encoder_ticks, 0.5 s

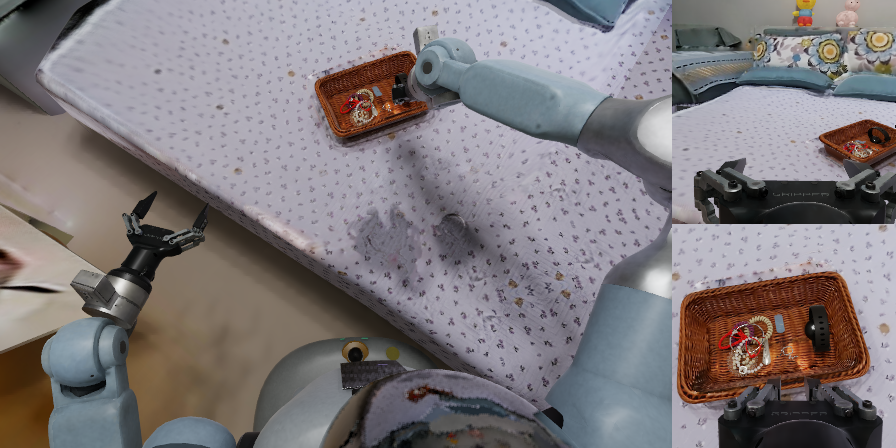R joints 47 64 -96 73 144 -32 33, 702 -139 144, 45 6 -89, 14 -99 0, 26. L joints 94 -61 -71 -135 -42 34 23, 419 318 264, 92 -29 -26, -29 -96 3, 104. Camera 123 46 926, 33 -2 -94, -5 -100 0
2585,2781,960,2874,3684,1679,2428,26,3123,1350,1244,517,1567,2433,2311,104

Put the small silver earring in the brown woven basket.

2615,2776,928,2907,3704,1696,2422,26,3123,1350,1244,517,1567,2433,2311,104
